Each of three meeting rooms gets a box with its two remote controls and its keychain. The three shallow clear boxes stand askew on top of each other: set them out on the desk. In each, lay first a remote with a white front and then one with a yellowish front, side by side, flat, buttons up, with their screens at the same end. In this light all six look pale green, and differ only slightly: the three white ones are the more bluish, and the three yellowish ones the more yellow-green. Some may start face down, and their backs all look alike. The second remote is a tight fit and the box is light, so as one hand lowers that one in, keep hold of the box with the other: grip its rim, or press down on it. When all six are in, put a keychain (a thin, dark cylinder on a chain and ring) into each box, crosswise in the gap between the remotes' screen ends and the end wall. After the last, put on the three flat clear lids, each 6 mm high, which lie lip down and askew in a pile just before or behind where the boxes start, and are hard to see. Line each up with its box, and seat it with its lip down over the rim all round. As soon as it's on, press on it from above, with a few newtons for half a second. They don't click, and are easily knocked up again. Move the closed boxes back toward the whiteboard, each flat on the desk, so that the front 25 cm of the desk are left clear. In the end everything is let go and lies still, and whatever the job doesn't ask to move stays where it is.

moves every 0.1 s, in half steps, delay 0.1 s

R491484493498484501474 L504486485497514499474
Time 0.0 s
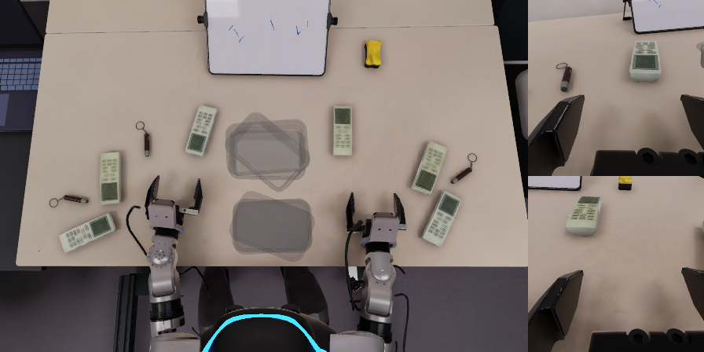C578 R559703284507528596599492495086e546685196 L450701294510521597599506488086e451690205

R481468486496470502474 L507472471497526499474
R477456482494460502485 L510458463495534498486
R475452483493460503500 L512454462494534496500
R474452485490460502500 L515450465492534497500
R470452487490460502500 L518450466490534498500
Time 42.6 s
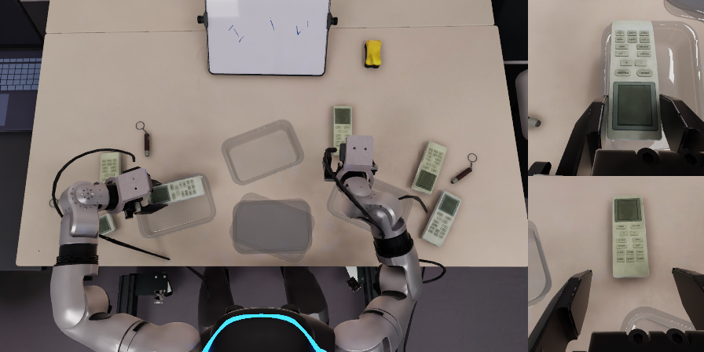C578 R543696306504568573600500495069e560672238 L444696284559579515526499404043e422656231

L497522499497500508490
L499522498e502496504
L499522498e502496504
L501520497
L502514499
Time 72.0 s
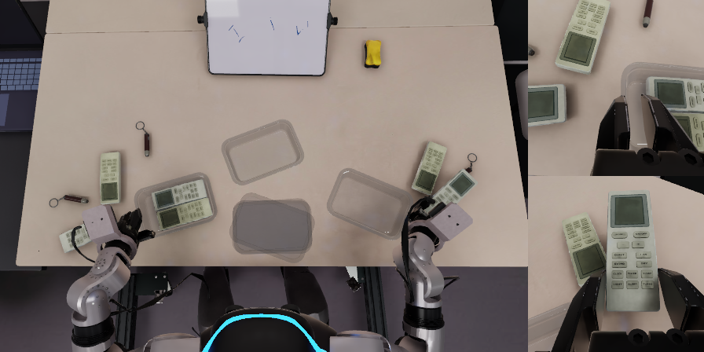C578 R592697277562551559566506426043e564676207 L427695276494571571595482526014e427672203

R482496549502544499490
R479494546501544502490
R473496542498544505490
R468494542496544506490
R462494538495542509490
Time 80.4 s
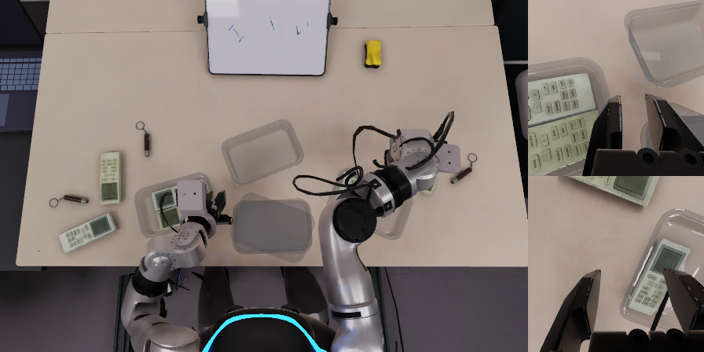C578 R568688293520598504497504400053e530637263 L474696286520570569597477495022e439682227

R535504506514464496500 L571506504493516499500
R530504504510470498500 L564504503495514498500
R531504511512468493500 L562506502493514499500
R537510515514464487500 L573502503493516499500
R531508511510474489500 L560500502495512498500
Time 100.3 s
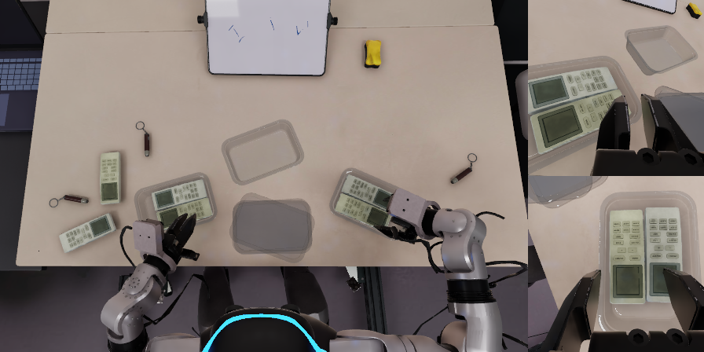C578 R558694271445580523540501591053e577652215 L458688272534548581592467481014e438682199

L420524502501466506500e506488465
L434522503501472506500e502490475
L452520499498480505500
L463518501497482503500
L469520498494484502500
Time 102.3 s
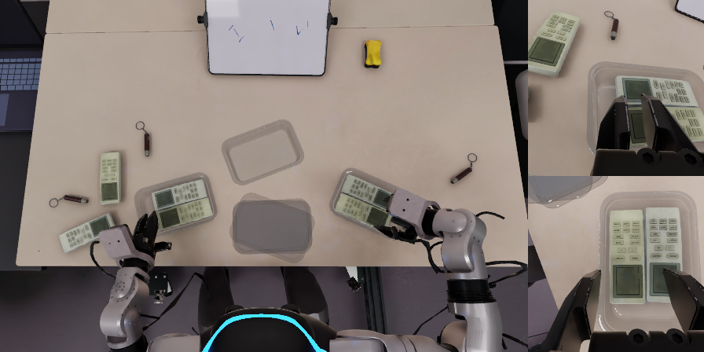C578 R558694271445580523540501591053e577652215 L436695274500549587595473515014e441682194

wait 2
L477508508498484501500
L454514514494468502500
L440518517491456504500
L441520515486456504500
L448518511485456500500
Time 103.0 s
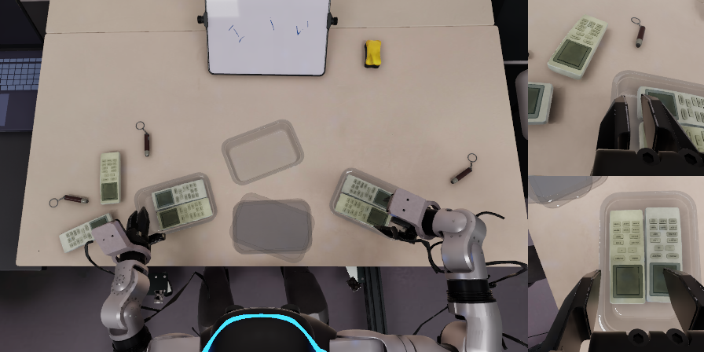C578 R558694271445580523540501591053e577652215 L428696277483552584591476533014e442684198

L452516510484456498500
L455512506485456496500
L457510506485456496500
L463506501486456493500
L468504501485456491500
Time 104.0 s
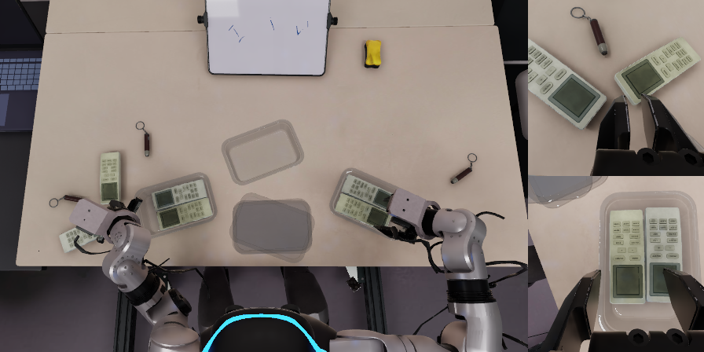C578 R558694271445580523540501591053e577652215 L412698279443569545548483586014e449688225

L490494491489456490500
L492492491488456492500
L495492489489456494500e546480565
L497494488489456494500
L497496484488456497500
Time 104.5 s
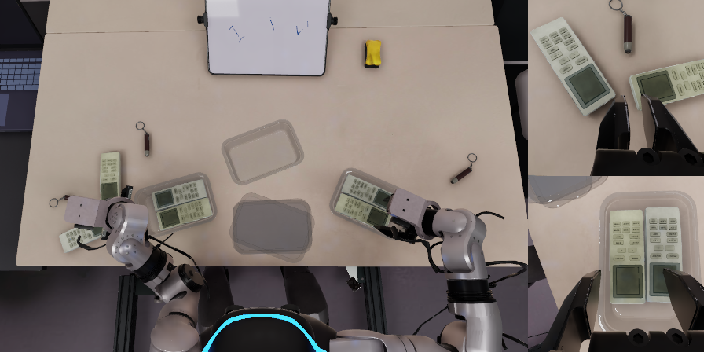C578 R558694271445580523540501591053e577652215 L411697277439576521517487598014e455685237

L498494486487456499500
L504492489489456500500
L507490491489456500500
L507488491490456502500
L509488492488458503500
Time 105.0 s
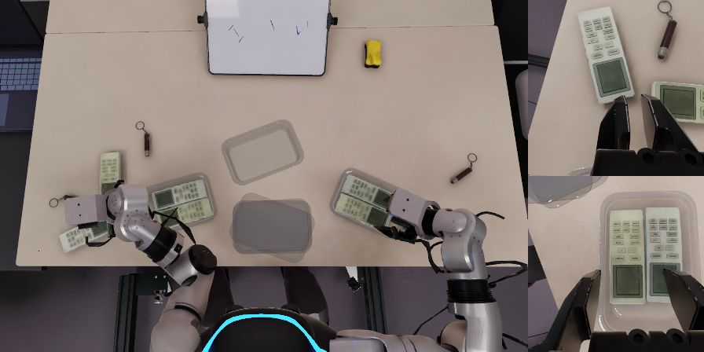C578 R558694271445580523540501591053e577652215 L410698273439579492481496598014e463680246

L510488493489458505500
L509488500493474505500
L505486507498490505500
L503484512
L505482517
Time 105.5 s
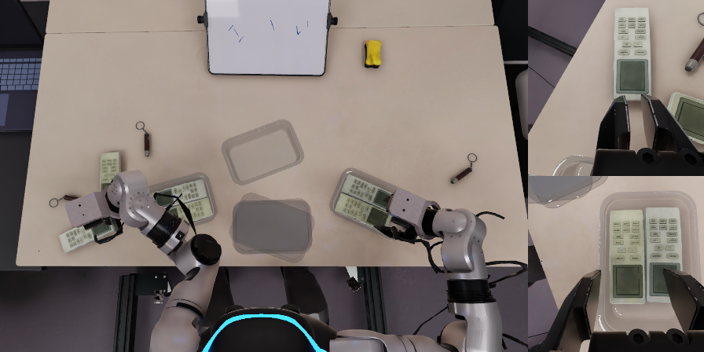C578 R558694271445580523540501591053e577652215 L411698270443578472459502591014e466676250

L505482517502504504500
L505482517502504504500
L504486514
L502490510
L502494506
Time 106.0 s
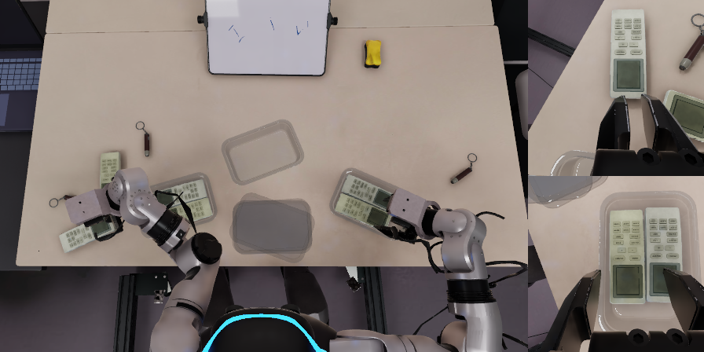C578 R558694271445580523540501591053e577652215 L411697271442577473460502591014e466675251

L502496504
hold
hold
hold
hold
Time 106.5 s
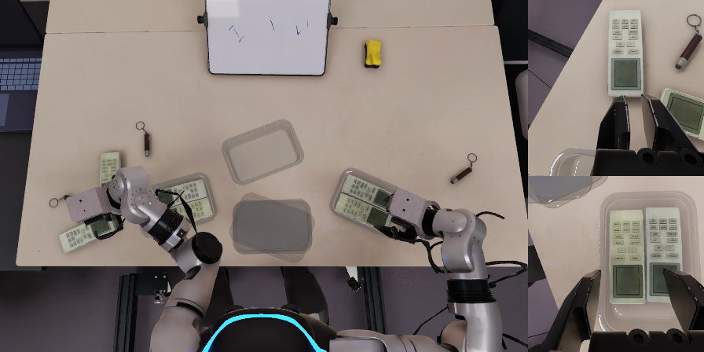C578 R558694271445580523540501591053e577652215 L412696272442577474460501592014e466675251

L494506496498500505540
L488512492497500508540
L482518488495498513540
L482522488495498513522e509504496
L481522486493498514510e513502499
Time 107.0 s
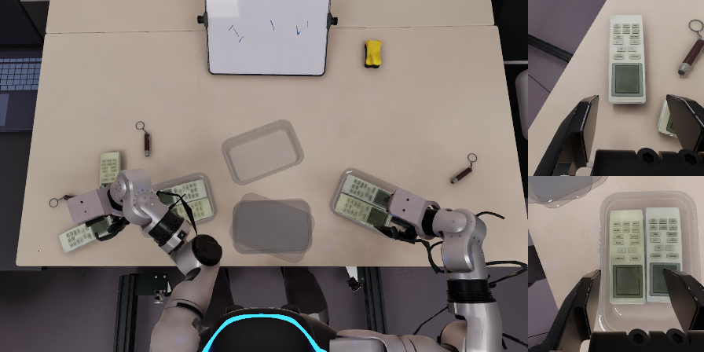C578 R558694271445580523540501591053e577652215 L410698271438573472460501592064e466676250

L479524483492496512500
L477524482495496509500
L480526485495498504500
L480524485
L484520487e501498502
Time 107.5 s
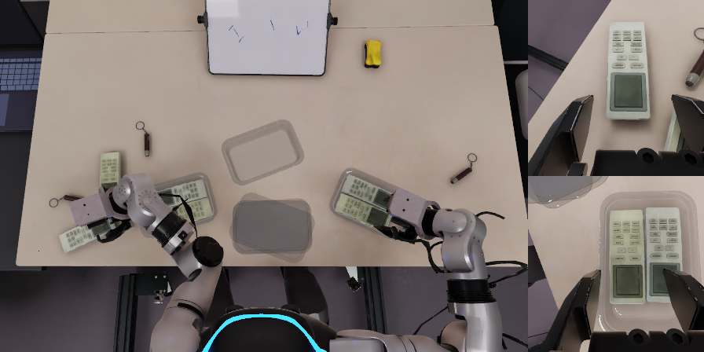C578 R558694271445580523540501591053e577652215 L406702269433568470459501591070e467677249

L486518488e503496503
L488518488
L488518488
L486516488
L491514489
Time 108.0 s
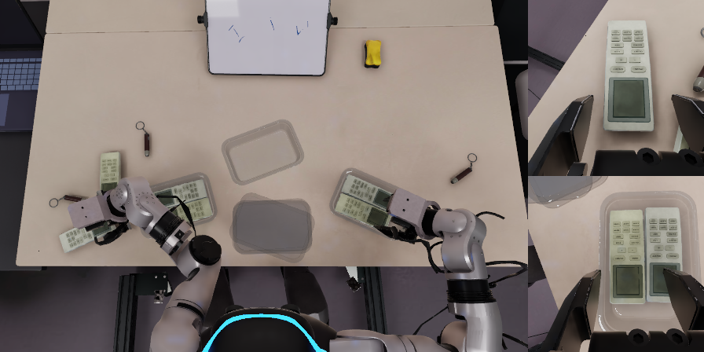C578 R558694271445580523540501591053e577652215 L404705268433568470460501591070e466677249

L494510492
L497506493
L497506493
L497506493
L497506493
L498504494
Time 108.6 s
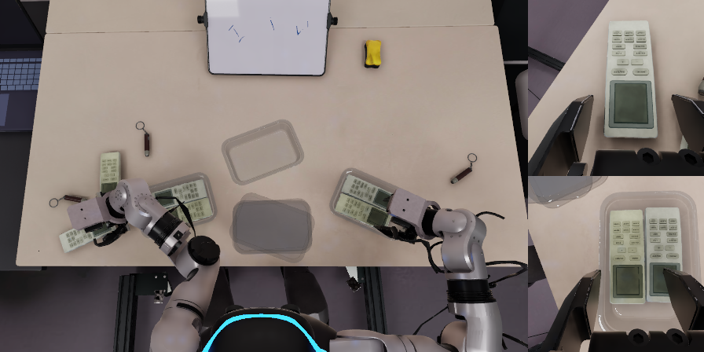C578 R558694271445580523540501591053e577652215 L403706267433568469459501591070e465677249

L498502496
hold
hold
hold
L500500500501498502460
L500500500501500502460
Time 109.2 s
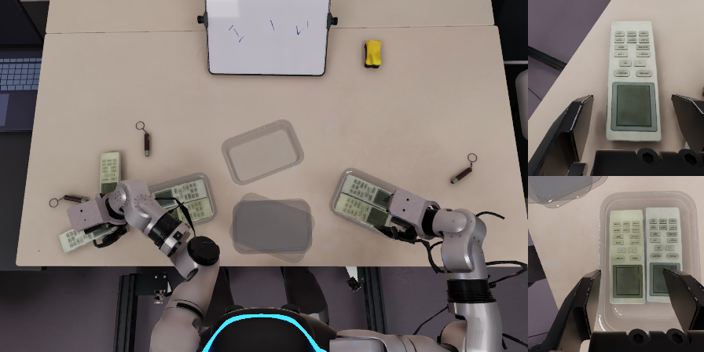C578 R558694271445580523540501591053e577652215 L403707267433567469459502591063e465677249

L500500500500500500460
L503502501500500500460
L503502501500500500460
L503500501500500500460
L501478502
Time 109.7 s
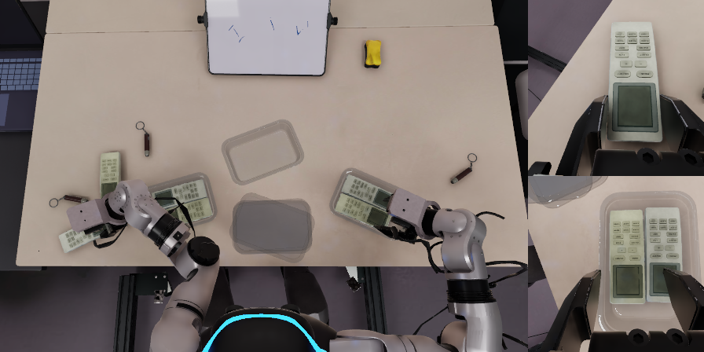C578 R558694271445580523540501591053e577652215 L402706266433567469458501591043e465677249

L502454504
L505438517502516499490
L506436530503530501490
L510450537501540502490
L513462545501544502490
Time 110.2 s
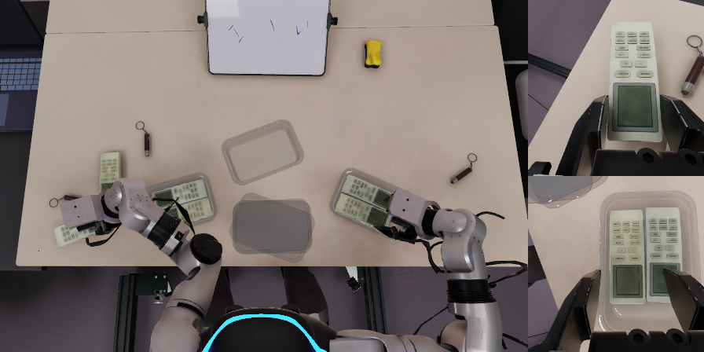C578 R558694271445580523540501591053e577652215 L404699269431569476468502595043e467676250

L517472549503546501490
L517478549504548500490
L519486549503548501490
L521488548503548501490
L525490548503548501490
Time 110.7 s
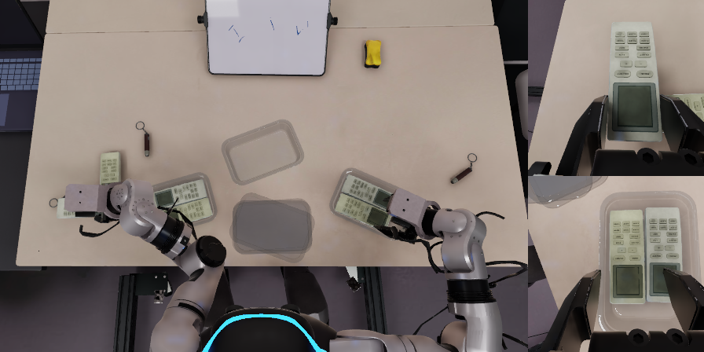C578 R558694271445580523540501591053e577652215 L407694278427569500502501600043e468677249

L527490547505548502490
L529492546506548504490
L529492546506548504490
L530492544506546504490
L532494543506546504490
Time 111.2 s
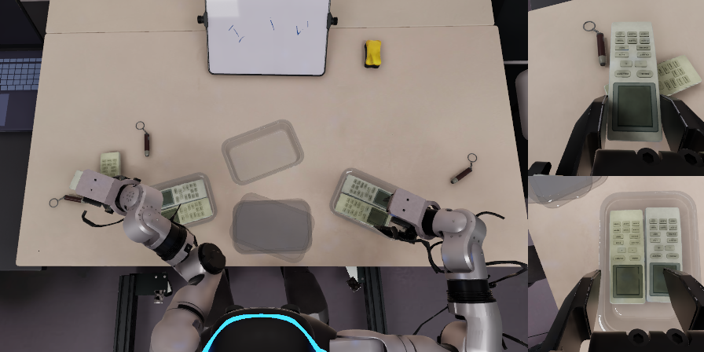C578 R558694271445580523540501591053e577652215 L413695287432568526536500593043e466680246

L537496541508546503490
L539496540508548503490
L540496537508544503490
L535496531506538504490
L531496526507532501490
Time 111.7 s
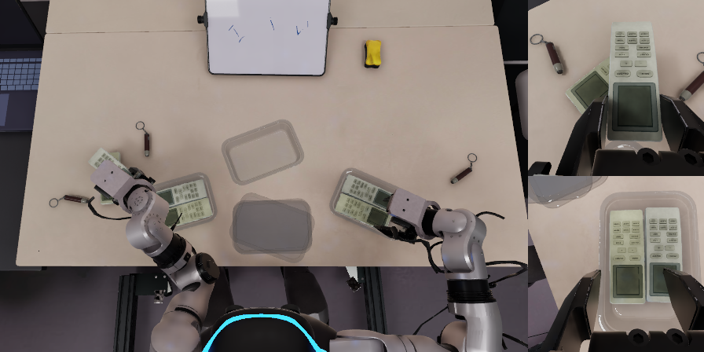C578 R558694271445580523540501591053e577652215 L420696294443566549565499576043e463683242

L517494514505518502490
L514494512504514500490
L513494510504514500490
L516496511504516500490
L515496509505516502490
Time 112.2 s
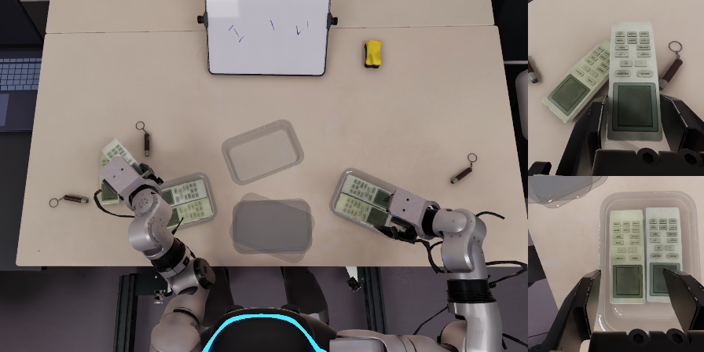C578 R558694271445580523540501591053e577652215 L425696297451565559576499565043e460685239

L513496510504514500490
L511494510504512500490
L505492507504508500490
L501496502
L497496499
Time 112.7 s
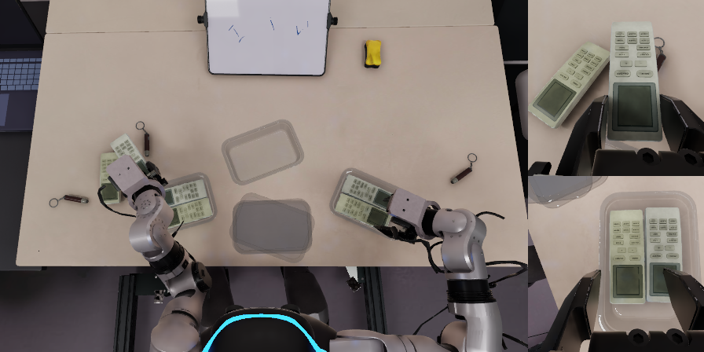C578 R558694271445580523540501591053e577652215 L428696299457564564582499557043e459685238

L496494502
L494494502
L496494500
L496494500
L496496500
hold
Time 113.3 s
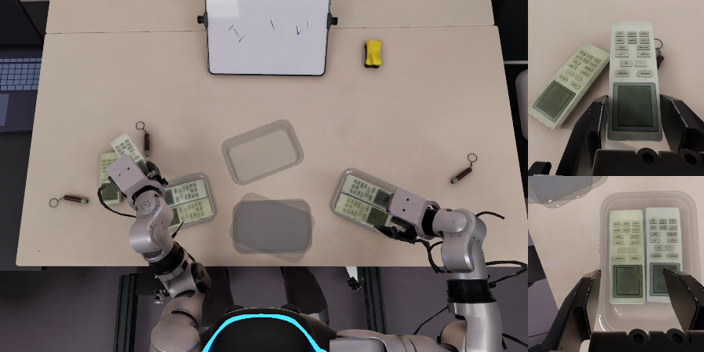C578 R558694271445580523540501591053e577652215 L428695299457563565583498556043e458686238

hold
L517500508501514502490
L535502515503532501490
L551502517502544504490
L560500518503548503490
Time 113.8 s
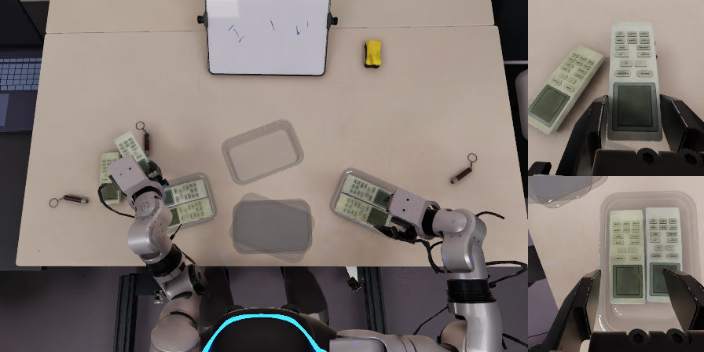C578 R558694271445580523540501591053e577652215 L430696300463562569588498548043e456686236

L565498515501548502490
L565498513501548502490
L566498511499548503490
L565502509498546501490
L566500506498546501490
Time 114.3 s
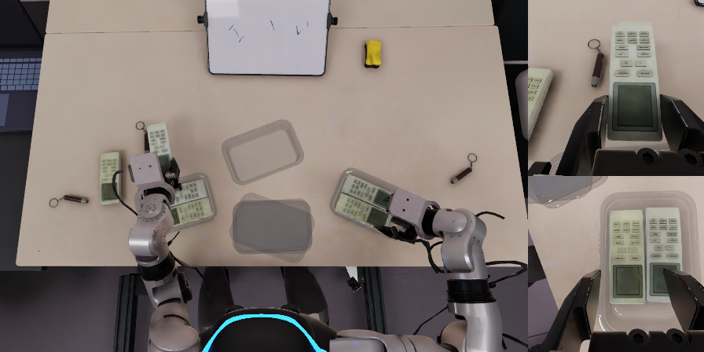C578 R558694271445580523540501591053e577652215 L443695303489561578599500514043e449685234

L563500505497546499490
L562502502496546500490
L564502501496544500490
L564498503497544499490e465472509
L563496503498544501490e466468512
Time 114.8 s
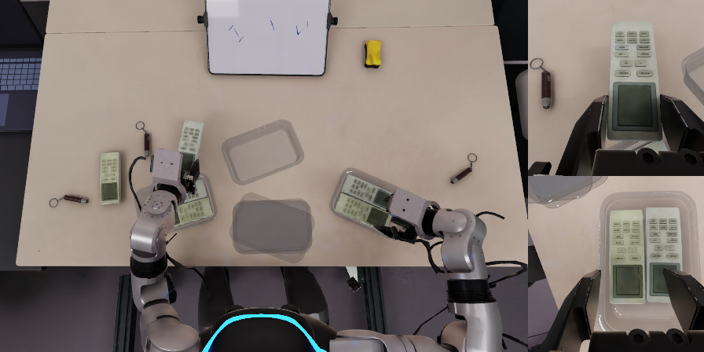C578 R558694271445580523540501591053e577652215 L457694304516563576598501479043e442681234

L562498502497544499490
L568500501497546497490
L562498502497544499490
L557496501498542501490
L557496501498542501490
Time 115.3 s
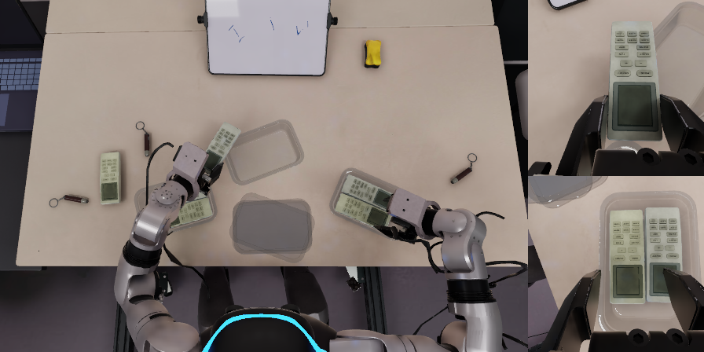C578 R558694271445580523540501591053e577652215 L472694303542565564584500445043e437675238

L554498503498542501490
L550496505498542501490
L549496503499540503490
L528496505501524502490
L527496506500522500490
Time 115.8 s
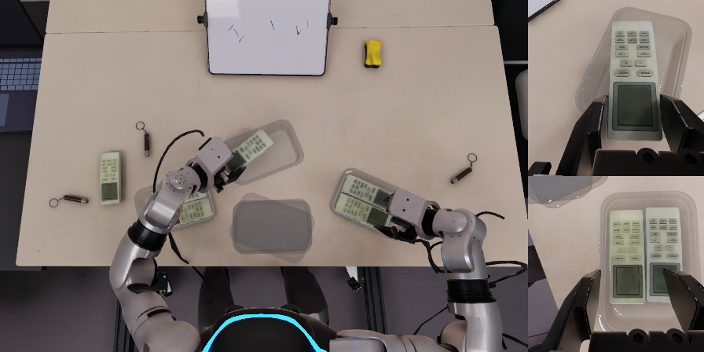C578 R558694271445580523540501591053e577652215 L485694302559567545561499421043e438669245

L527492508500522500490
L530488509502524499490
L517492508502514499490
L514492507504510498490
L513488510504510498490
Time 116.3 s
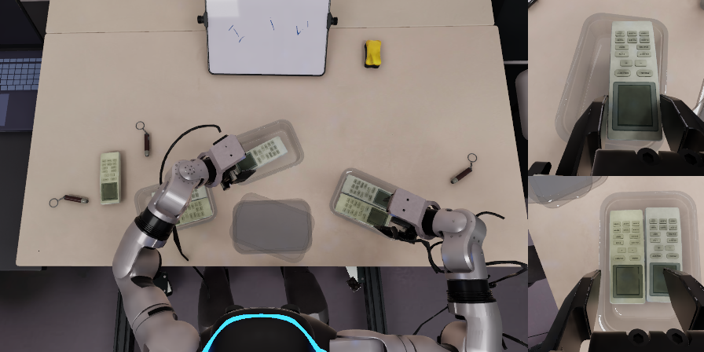C578 R558694271445580523540501591053e577652215 L490695301565568532546498411043e440666249

L516486511504512498490
L514486512504510498490
L516486511504510498490
L516486511503510497490
L511486510503508497490
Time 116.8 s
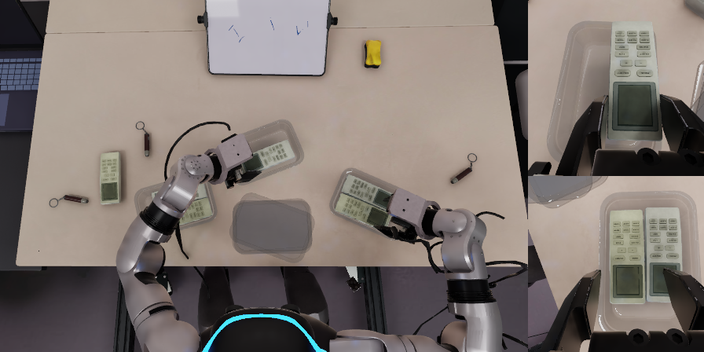C578 R558694271445580523540501591053e577652215 L494695301568569525537498407043e442665251

L503488512
L501486513
L501484513
L501484513506496498490
L499484513506496498490
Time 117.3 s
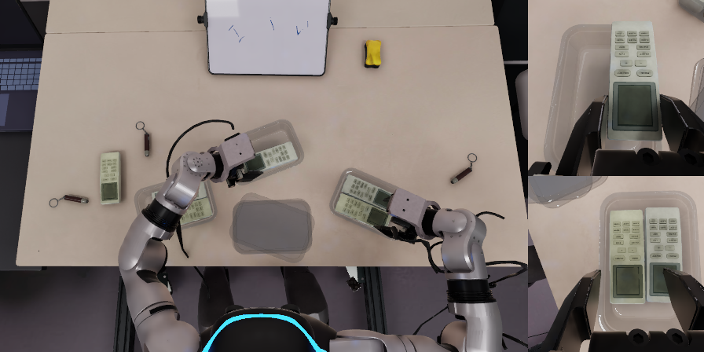C578 R558694271445580523540501591053e577652215 L495695301569569522533497406043e443665252

L500484511
L500488509
L500494504
hold
hold
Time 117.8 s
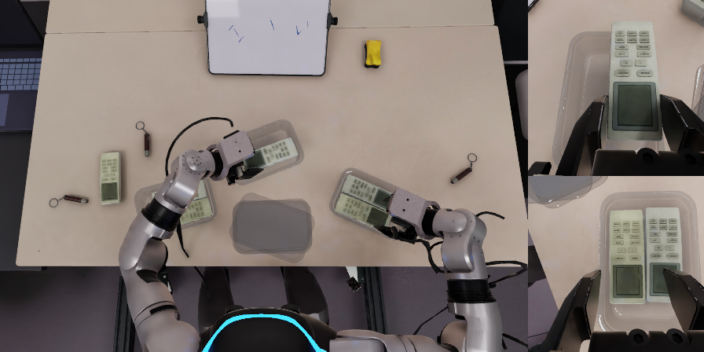C578 R558694271445580523540501591053e577652215 L495694302570567525534499406043e444664252

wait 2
L503508503495500513490
L509514507491500524490
L509528507488500533490
L502536506486498534490
L494532502489496524490
